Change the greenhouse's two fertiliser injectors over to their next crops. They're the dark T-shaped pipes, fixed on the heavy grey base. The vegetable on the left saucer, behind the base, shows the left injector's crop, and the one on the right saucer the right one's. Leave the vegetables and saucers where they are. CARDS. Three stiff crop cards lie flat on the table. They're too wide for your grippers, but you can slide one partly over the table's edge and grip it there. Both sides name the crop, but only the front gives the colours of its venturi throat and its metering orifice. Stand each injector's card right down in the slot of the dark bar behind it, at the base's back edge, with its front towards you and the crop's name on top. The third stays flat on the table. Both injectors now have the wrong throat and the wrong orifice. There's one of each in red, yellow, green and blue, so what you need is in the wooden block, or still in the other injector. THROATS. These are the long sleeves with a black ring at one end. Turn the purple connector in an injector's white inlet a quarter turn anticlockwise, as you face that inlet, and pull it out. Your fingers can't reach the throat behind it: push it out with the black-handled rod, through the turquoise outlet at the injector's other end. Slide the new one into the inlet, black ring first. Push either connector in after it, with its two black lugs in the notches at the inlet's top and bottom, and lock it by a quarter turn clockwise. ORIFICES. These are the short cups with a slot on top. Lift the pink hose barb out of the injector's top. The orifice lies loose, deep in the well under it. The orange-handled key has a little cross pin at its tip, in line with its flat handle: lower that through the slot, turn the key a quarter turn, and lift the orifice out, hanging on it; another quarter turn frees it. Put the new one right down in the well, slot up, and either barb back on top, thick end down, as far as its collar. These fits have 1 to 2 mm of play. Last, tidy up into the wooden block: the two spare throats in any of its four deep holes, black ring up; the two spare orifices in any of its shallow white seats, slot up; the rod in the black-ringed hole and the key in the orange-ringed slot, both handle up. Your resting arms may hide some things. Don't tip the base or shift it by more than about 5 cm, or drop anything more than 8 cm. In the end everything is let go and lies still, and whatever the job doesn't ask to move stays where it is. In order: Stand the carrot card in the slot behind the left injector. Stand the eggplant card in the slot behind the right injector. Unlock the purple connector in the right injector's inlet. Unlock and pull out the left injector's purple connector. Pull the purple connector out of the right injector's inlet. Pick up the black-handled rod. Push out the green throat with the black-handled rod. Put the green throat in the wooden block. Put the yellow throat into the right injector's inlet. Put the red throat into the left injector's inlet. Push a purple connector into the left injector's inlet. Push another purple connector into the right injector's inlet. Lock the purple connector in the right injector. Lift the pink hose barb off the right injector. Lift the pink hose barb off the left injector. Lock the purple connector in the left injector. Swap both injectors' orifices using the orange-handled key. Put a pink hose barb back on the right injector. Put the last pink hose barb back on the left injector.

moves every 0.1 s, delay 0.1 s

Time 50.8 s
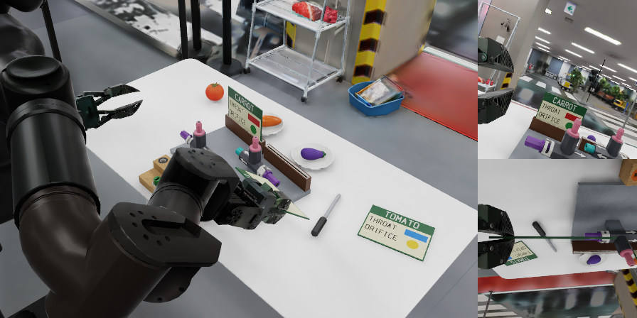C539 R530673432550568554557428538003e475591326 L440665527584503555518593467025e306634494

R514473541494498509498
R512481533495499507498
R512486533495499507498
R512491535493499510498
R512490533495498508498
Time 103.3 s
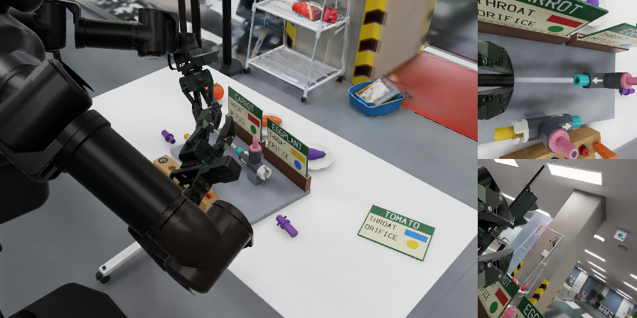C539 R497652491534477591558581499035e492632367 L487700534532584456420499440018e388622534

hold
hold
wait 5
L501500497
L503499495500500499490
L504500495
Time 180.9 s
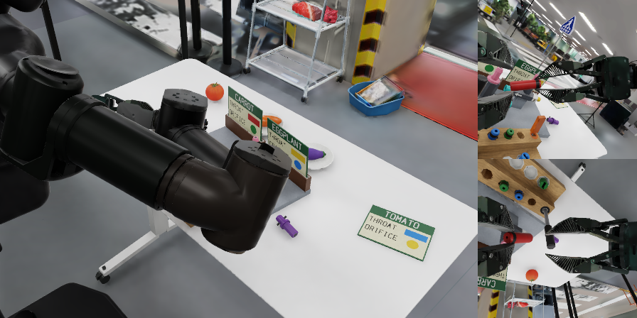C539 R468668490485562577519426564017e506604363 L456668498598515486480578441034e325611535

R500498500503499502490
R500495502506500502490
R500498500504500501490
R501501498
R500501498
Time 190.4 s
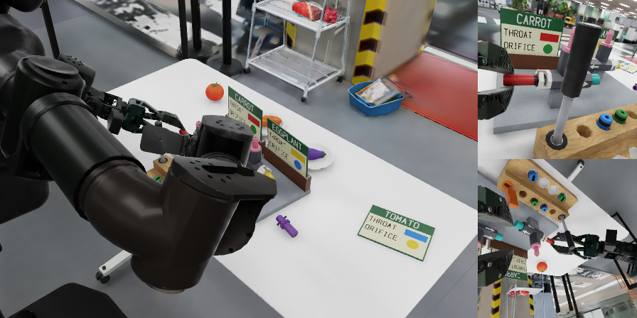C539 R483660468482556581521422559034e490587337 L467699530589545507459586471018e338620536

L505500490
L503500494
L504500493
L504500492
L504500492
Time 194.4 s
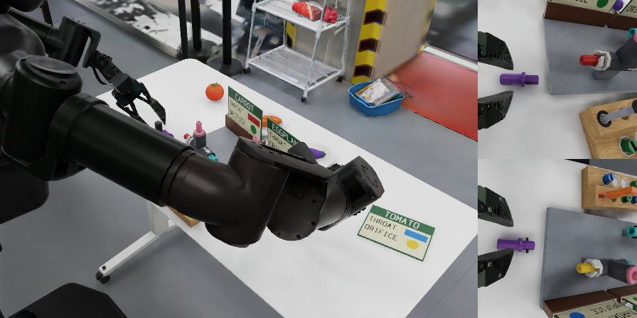C539 R534704449469584545578495563034e507603365 L446707546555583494428544446034e336609540

R503504499 L501499504499500501500
R503505497498501501500 L499500503499500502500
R504507497497501502500 L499500505
R503507497497501502500 L499500505499499502500
R503506498 L499500505
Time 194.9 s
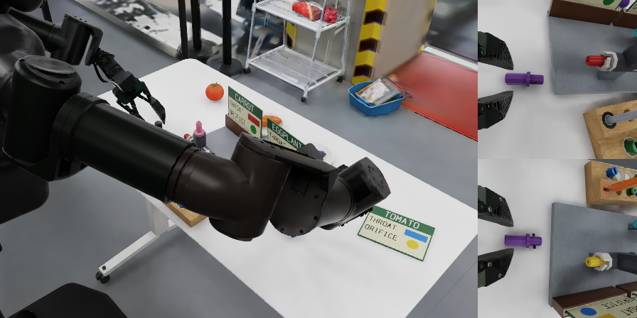C539 R537706449468584543579498561034e508604369 L445707548552585492427540445034e337609541

R503506497498501501500 L501499505499499501500
R501504498 L500499502
R498503499 L502498501
R498502499 L502499501
R498502499 L502499501
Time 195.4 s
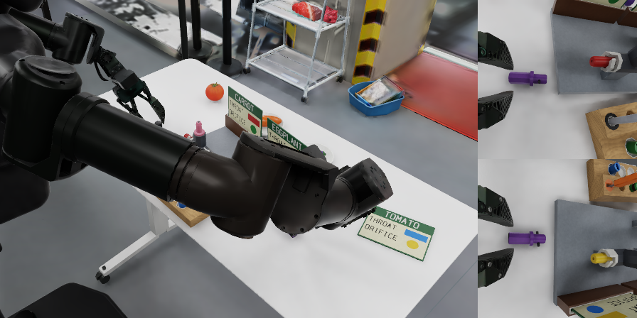C539 R539707448468585542580500560034e508605370 L445708549551586492426538444034e337610541

R498502499 L501499501
R498502499
R498502499
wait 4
R501501500500500503500 L502502501499503500500
R502501500499501505500 L505504501498505499500
R504501502499501506500 L506508502499503499500
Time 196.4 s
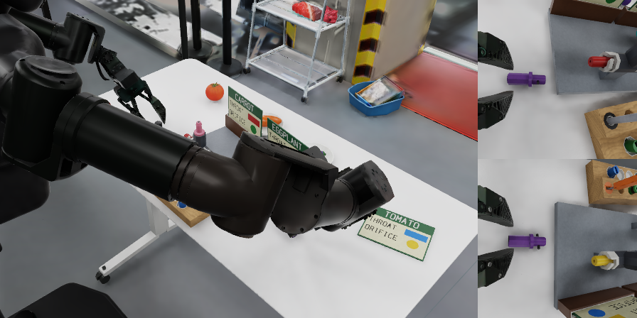C539 R538708447465584541580505559034e508606373 L446708549551585488425538446034e338610541

R504500503500500506500 L505510500
R504501503500501504500 L503510497
R503501502500501503500 L502509496500501500500
R502500502500500503500 L502508497
R502501502500500503500 L502508497
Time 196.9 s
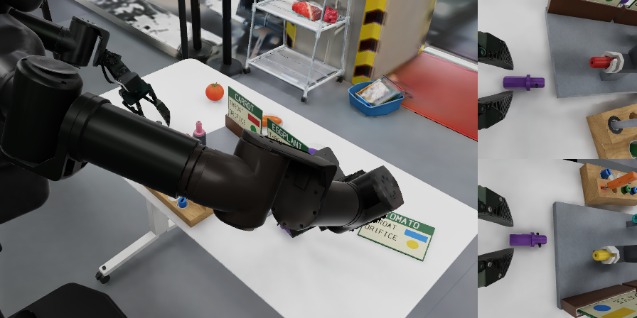C539 R539709448458581541580512559034e508610379 L449711549552585488424539447034e341612541

R502500503500500503500 L502509497
R502500502 L501508497
R502500502 L500505498500501501466
L499503498500501500466
L499502498500500500476
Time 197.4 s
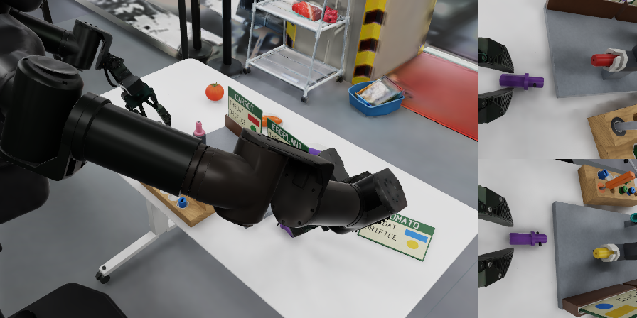C539 R540709448455580540579515559034e508612382 L450713549552585488424539448022e343614541

L498502499500500501480
L498502499499500501480
L499501499500500500480
hold
hold
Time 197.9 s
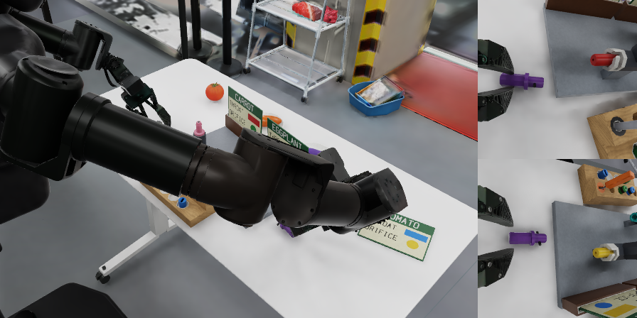C539 R540709448455580541579514559034e508612382 L450713549552585488424539448021e343614541

hold
hold
R496507504501500501500 L499491500
R493513508502500502500 L499481500
R490516508 L504477500497500504490
R491515507 L508478499494499509490
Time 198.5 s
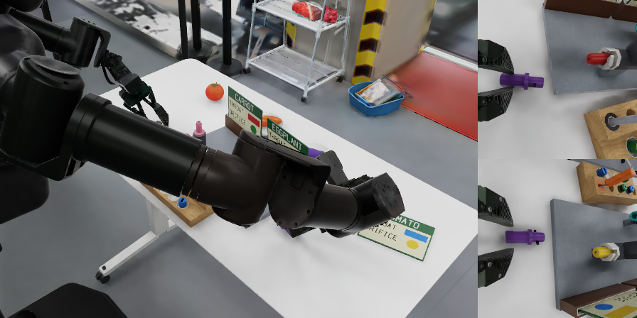C539 R538712450454578542579514559034e508615385 L448710548549586486423535447021e343612541

R495508504500500500466 L514482497492499511490
R498503501500500500466 L515486496491500512490
R501500500500500500476 L514488497491499513490
R501500500500500500481 L514487497491499513490
R500500500500500500481 L514488497491499513490
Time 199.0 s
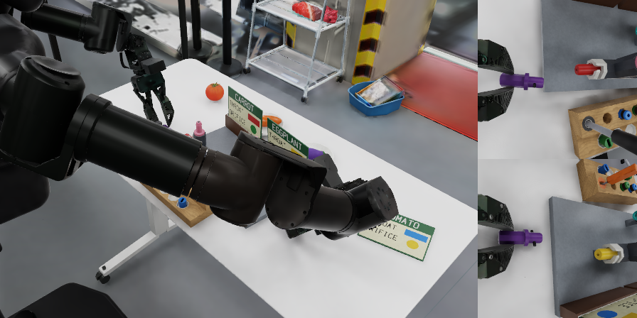C539 R537715452454578542579515559020e507617386 L450705544526592471418505443021e356612543

R499500500500500500481 L514489497491499514490
L513490496491499514490
L513490496491499514490
L511491496492499513490
L512492495492499512490
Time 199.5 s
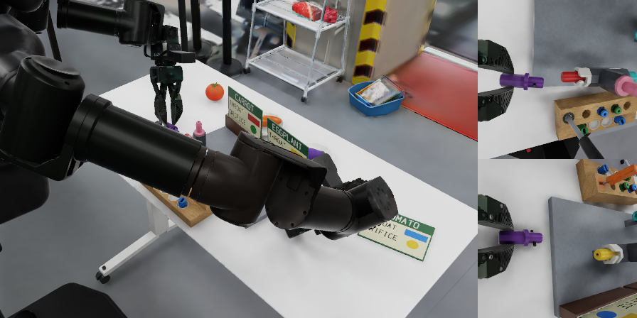C539 R536715452454578542579515559020e507617386 L454701541501589454422472444021e378612541

L512493493494500509490
L513495491497500506490
L512497490
L510498492
L508498494
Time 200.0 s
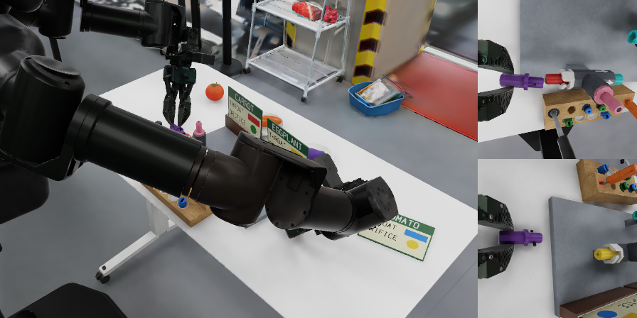C539 R536715452454578542579515559020e507617386 L459699537490584447427458446020e394613535

L506498496
L506498495
L506498494
L507498493
L508498493
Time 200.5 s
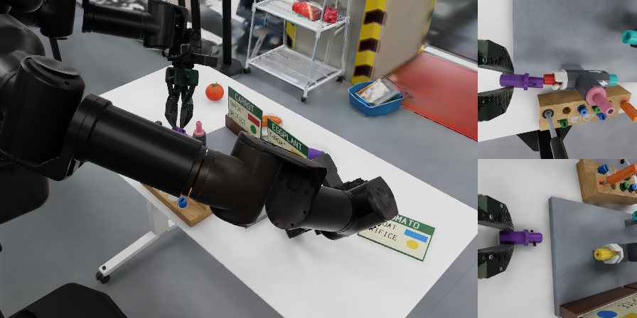C539 R536715452454578542579515559020e507617386 L461699534490584447427458446020e395613535

L506498495
L504498498
L503498500
L503498500
L503498500
L503498500
L502498500
L502499500
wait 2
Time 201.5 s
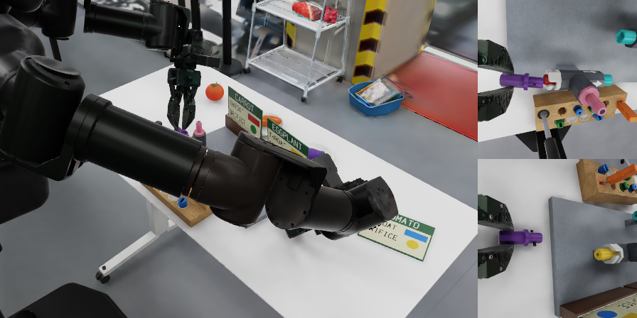C539 R536715452454578542579515559020e507616386 L462699533490585447427458446020e396613534

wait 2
R500490500
R500479500
R503478503504501493490
R503483506507501488490
R498488505509500486490
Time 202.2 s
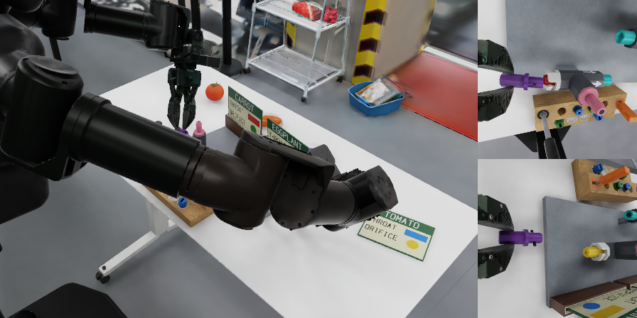C539 R537708453460580545581507559020e508610378 L462699533490585447427458446020e396613534

R499492507510500485490
R497494506509500485490
R498494507510501484490
R497494507510501484490
R496495506509501485490
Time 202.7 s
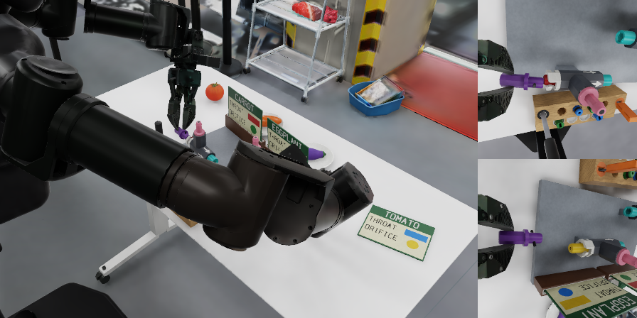C539 R538704459485578561578471556020e506604363 L462699533490585447427458446020e396613534

R496496507509500485490
R496496507510500485490
R496496506510501485490
R496497506509501485490
R495497507508500485490
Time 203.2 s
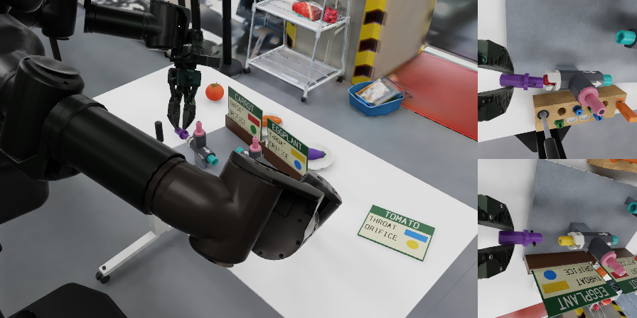C539 R538700464511564576563437544020e503602356 L462699533490585447427458446020e396613534

R495497507508500486490
R493499509507500490490
R491501510504500493490
R489501512502500496490
R488501511
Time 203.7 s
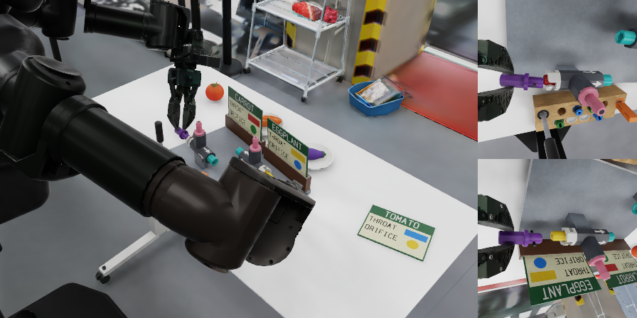C539 R537698468522553582551422536020e502604356 L462699533490585447427458446020e396613534

R490501509
R494501506
R495501505
R495501506
R494500507
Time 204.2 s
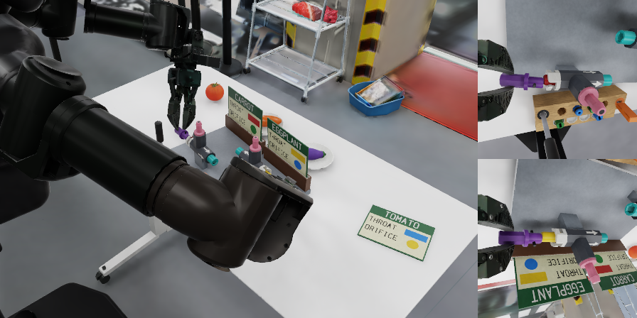C539 R534699472523552582550422536020e503605357 L462699533490585447427458446020e396613534

R494500507
R495500506
R497500504e503498505
R499500502e503497504
R500499502
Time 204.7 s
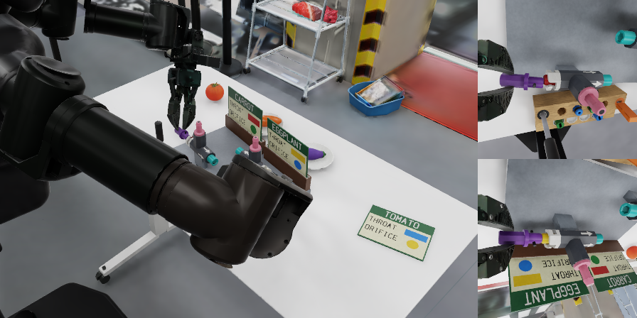C539 R532699474522553582551422536020e503605359 L462699533490585447427458446020e396613534

R500499502
hold
hold
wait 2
R498500501499500501490
R496499503497500501490
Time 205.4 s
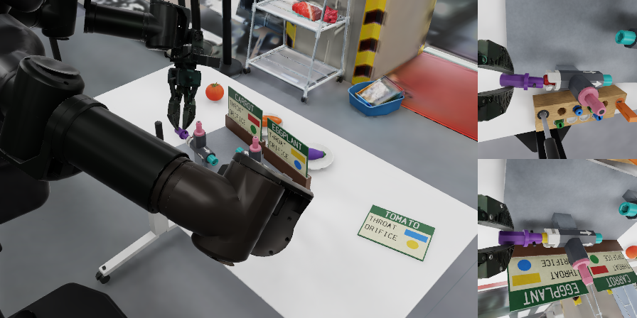C539 R532699474522553582551422536020e504605359 L462699533490585447427458446020e396613534

R495499505
R495498506
R496499505
R496498506
R497498504
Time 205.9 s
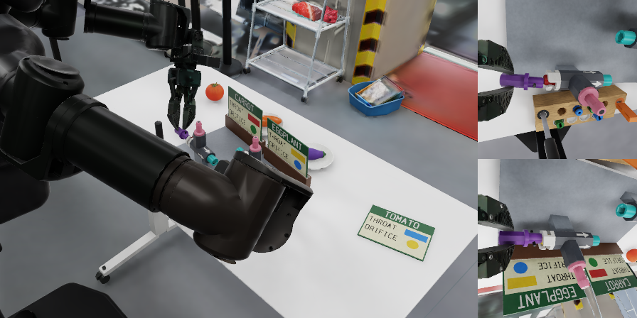C539 R530699475522555581551423538020e504605360 L462699533490585447427458446020e396613534

R497498504
R497498504
R497498504
R497498504
R497498504
R497498504
R497498504
R497498504
R497498504
R497498503
R497498503
R497498503
R499498501
R501498498
R502498496
R505501493
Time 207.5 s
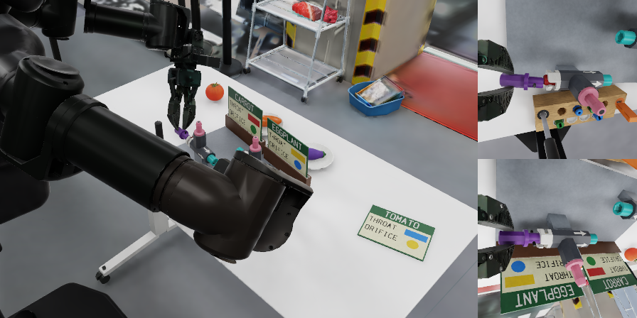C539 R530698476521554581551423538020e504605360 L462699533490585447427458446020e396613534

R506501493
R506502494499502500490
R505502494
R504501495
R504501496
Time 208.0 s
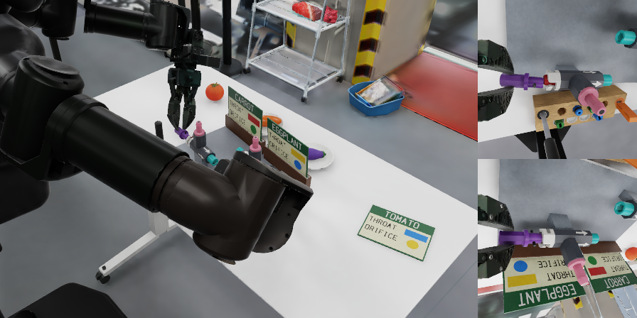C539 R530698475521555581552423538020e504604359 L462699533490585447427458446020e396613534

R505501496
R505501496
R504501496
R502501498
hold
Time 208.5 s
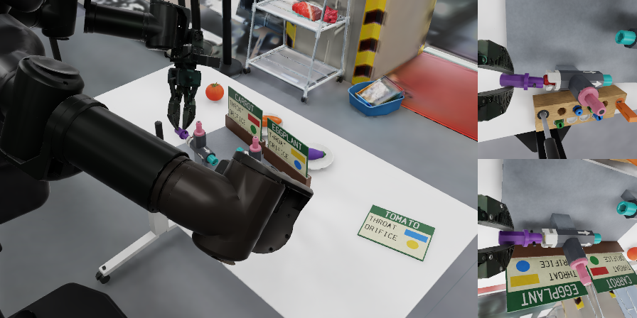C539 R531698474522555581552423538020e504604359 L462699533490585447427458446020e396613534

hold
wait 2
R497500501
R495500502499500500490
R495500502
R495500504
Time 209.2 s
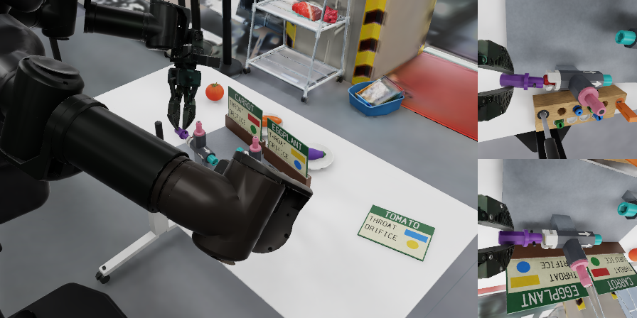C539 R530699474523556580552424538020e504604359 L462699533490585447427458446020e396613534

R495500506
R495499505
R497499503
R497499502
R497499502
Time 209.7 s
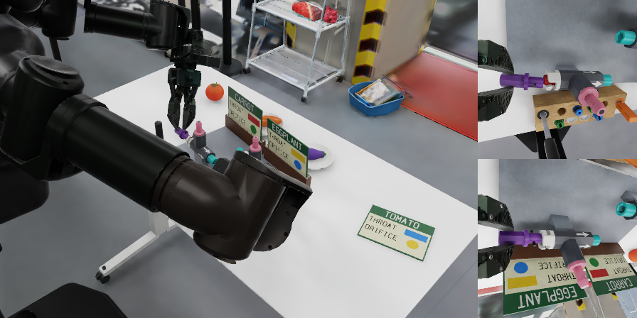C539 R530699475523556580552424538020e504604360 L462699533490585447427458446020e396613534

R497499502
R497499502
R498499502
hold
hold
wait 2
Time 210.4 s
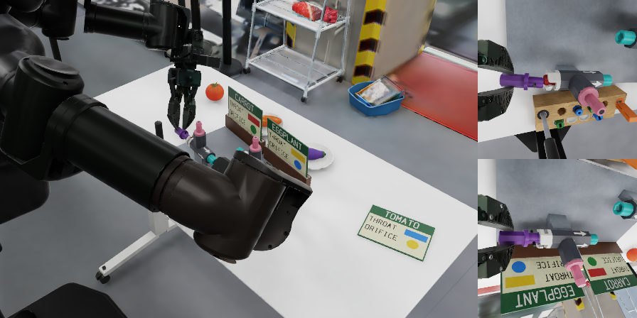C539 R529698476523556580552424538020e504604360 L462699533490585447427458446020e396613534

hold
R498500502
R496500505
R496500507
R496500507
R497500505
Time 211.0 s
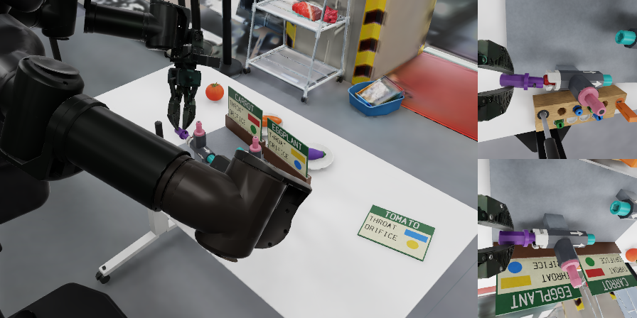C539 R528698478522556580552424538020e505605361 L462699533490585447427458446020e396613534

R497500504
R497500505499500501490
R497500504
R499499502
hold
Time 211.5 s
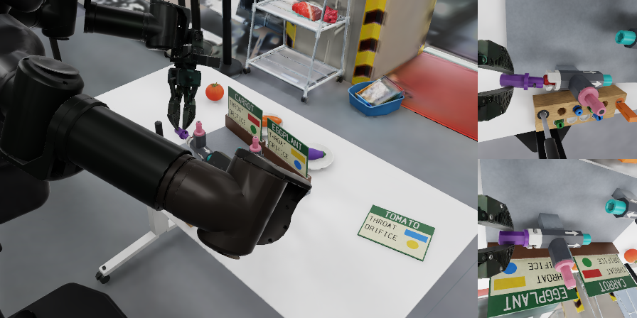C539 R527698480522557579553425539020e505605362 L462699533490585447427458446020e396613534

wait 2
R500500501498500503490
R500500501496500506490
R500500501493499510490
R500500500490499514490
R500499500489500515490
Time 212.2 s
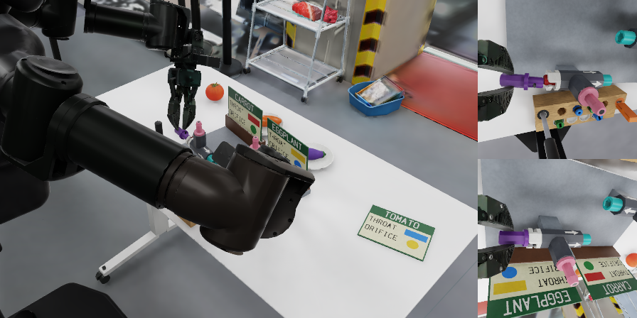C539 R527698480512567573563438547020e506603364 L462699533490585447427458446020e396613534

R501499500489500515490
R501500500489500515490
R501500500489500515490
R501500501489500515490
R501500501489500515490
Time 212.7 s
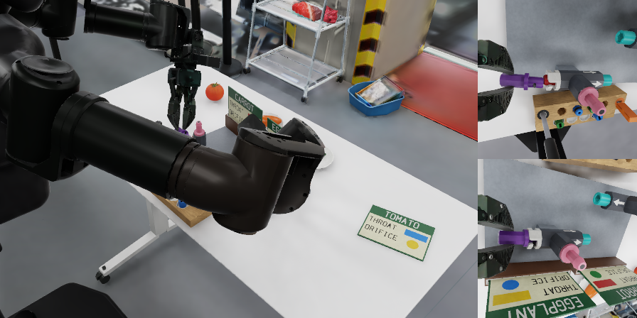C539 R526698480493581559575465556020e509602370 L462699533490585447427458446020e396613534

R501500500489501515490
R501500500489501514490
R501501500492500511490
R501501500494500508490
R501501500497500504490
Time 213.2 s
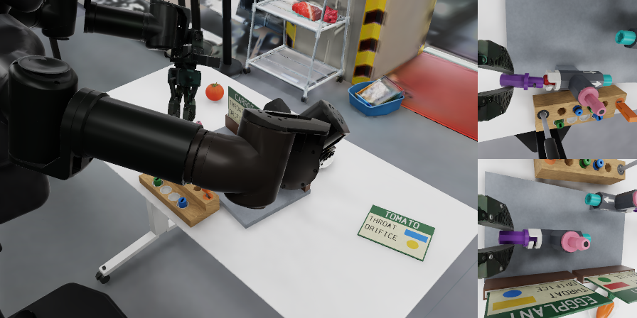C539 R526698480473586544580495560020e511602381 L462699533490585447427458446020e396613534

hold
hold
hold
R500501500500500500517
R500500500500500500517
R501500500499500500515
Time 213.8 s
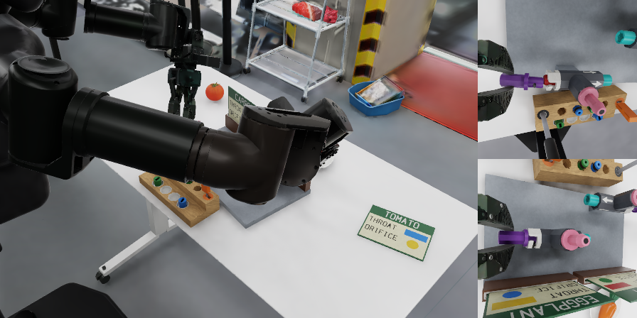C539 R526698480471586542580497560025e511602383 L462699533490585447427458446020e396613534

R502501499499501500507
hold
hold
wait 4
R503490495
R506480490
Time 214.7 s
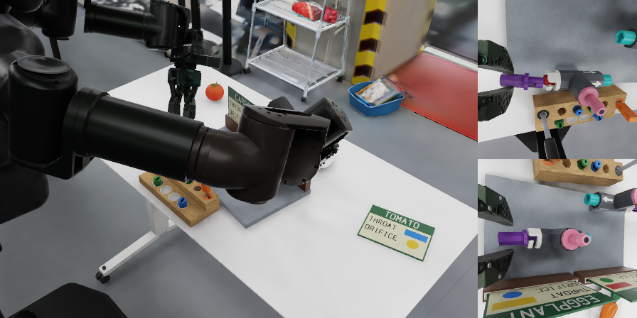C539 R526698479471586542580498559036e511602382 L462699533490585447427458446020e396613534

R507478490506499494500
R504480492510499489500
R498488491511499488500
R497492494512498487500
R495499493512498487500
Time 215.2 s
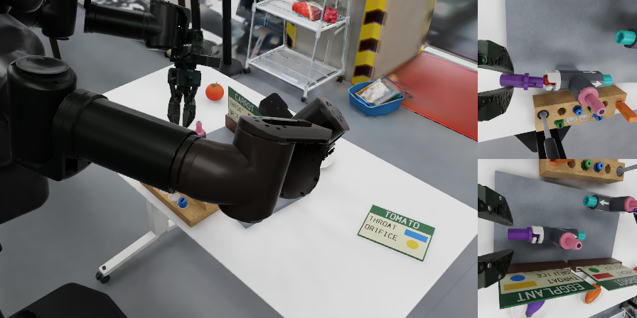C539 R529689476484583554577476559036e509598369 L462699533490585447427458446020e396613534

R495501493512498487500
R494504493511498487500
R495506494511499487500
R494508494511498487500
R494509494511498487500
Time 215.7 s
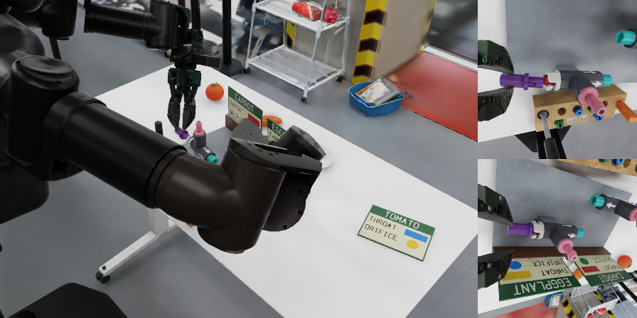C539 R528688475503569572565444551036e505598358 L462699533490585447427458446020e396613534

R494509495511498487500
R493510495511498488500
R494511495511498488500
R495513495511498487500
R494513497511498487500
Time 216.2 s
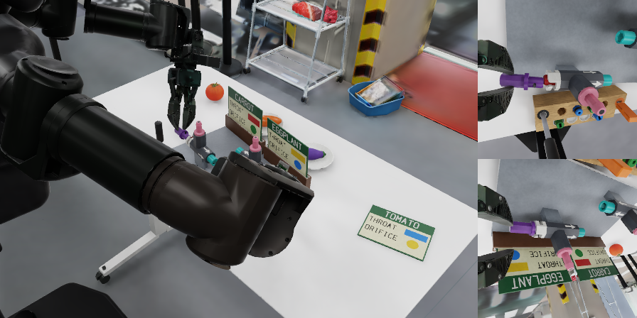C539 R528691474517548586546419536036e503602355 L462699533490585447427458446020e396613534

R493513497511498487500
R494513497511498487500
R493514497510498489500e503516517
R494511499505498493500e503510513
R495508501505498492500
